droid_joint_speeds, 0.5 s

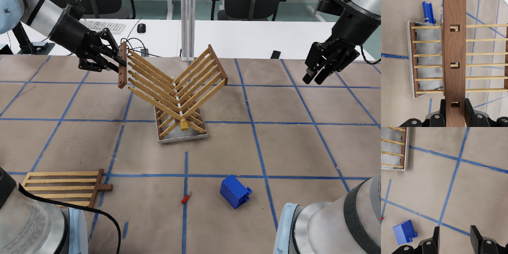R joints 69 -102 108 -91 -76 -39, 424 -329 286, 0 26 -97, 30 -92 -25, 41. L joints -73 -86 -114 -75 45 9, 498 187 270, 14 -69 -71, 13 -70 71, 24. Camera -88 -10 630, 70 -1 -72, 0 -100 1

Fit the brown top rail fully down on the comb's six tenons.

[0.00, 0.00, 0.00, 0.00, 0.00, 0.00, 0.54, 0.00, 0.00, 0.00, -0.01, 0.00, 0.00, 1.00]
